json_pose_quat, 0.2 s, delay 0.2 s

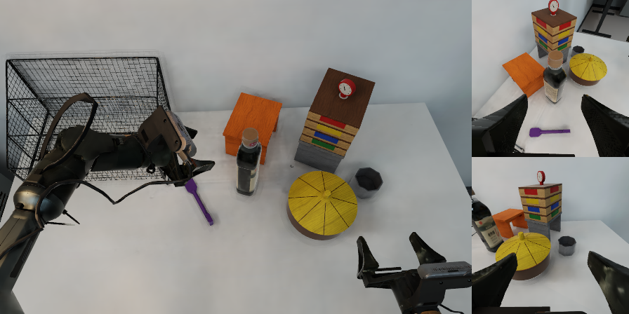R 184 -288 164, 97 3 -25, 3 -100 -3, 100. L 353 69 260, 33 -74 -59, -91 -41 0, 71. Camera 25 15 792, 50 -3 -87, -5 -100 0
{"right": {"position": [0.184, -0.288, 0.164], "rotation": [0.021, -0.789, 0.000, -0.614], "gripper": 0.100}, "left": {"position": [0.353, 0.069, 0.260], "rotation": [0.244, 0.748, -0.486, 0.381], "gripper": 0.071}}

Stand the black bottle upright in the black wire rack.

{"left": {"position": [0.386, 0.002, 0.239], "rotation": [0.303, 0.689, -0.529, 0.392], "gripper": 0.070}}
